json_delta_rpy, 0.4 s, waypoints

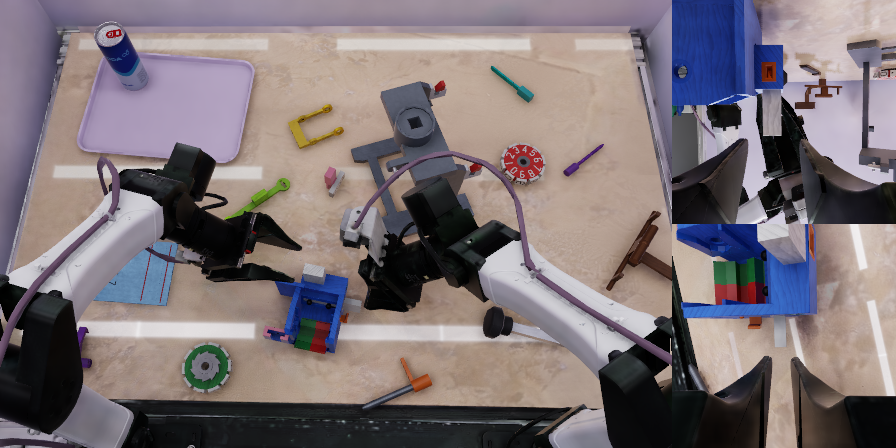R 219 -40 74, -6 74 -67, 93 -20 -31, 16. L 254 83 118, -14 -69 -70, 98 -20 0, 41. Camera 1 -10 907, 37 3 -93, 2 -100 -2

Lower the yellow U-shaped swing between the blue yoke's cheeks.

{"right": {"position": {"x": -6.6, "y": -40.9, "z": 6.7}, "rotation": {"roll": -3.8, "pitch": 0.1, "yaw": -9.5}, "grip": 0.17}, "left": {"position": {"x": 12.3, "y": 2.5, "z": -7.2}, "rotation": {"roll": 1.1, "pitch": -4.9, "yaw": -2.3}, "grip": 0.48}}
